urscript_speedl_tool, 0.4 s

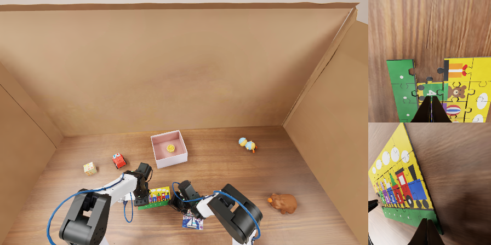R -82 895 301, -70 68 22, 64 73 -23, 2. L -211 884 311, 1 100 1, -14 -1 99, 3. Camera 909, -1 72 70, 100 1 0

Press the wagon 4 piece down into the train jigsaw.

speedl(in_tool([0.000, 0.000, 0.000, 0.00, 0.00, 0.00]), a=5) # right
rq_move(247) # right
speedl(in_tool([0.003, -0.007, 0.019, 0.07, 0.01, 0.02]), a=5) # left
rq_move(249) # left
